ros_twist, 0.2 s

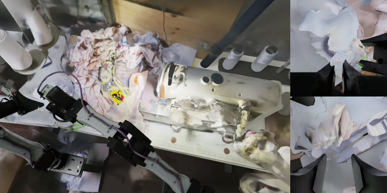R 229 335 29, 21 71 -67, 96 -29 -1, 48. L 216 438 60, 74 -51 -43, -2 -67 75, 10. Camera 7 -95 867, 39 9 -91, 21 -98 0

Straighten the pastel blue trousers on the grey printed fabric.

right_twist: {linear: {x: -0.009, y: 0.011, z: 0.001}, angular: {x: 0.00, y: 0.00, z: 0.00}}
right_gripper: {position: 0.047}
left_twist: {linear: {x: 0.000, y: 0.000, z: 0.000}, angular: {x: 0.00, y: 0.00, z: 0.00}}
left_gripper: {position: 0.004}
